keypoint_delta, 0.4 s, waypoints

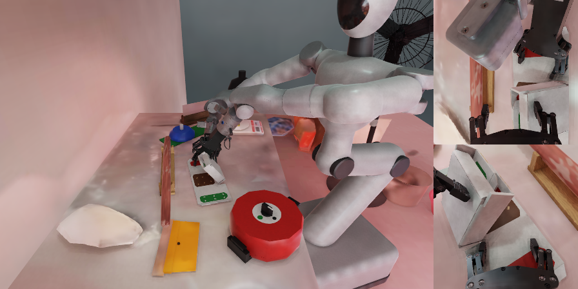R -62 628 906, -18 61 -77, -97 -1 22, 70. L -56 526 838, -55 81 18, 83 52 21, 70. Camera 646, 0 51 86, 100 1 0

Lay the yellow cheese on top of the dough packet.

R495482495506505504497507506 L504481502496498501503503503
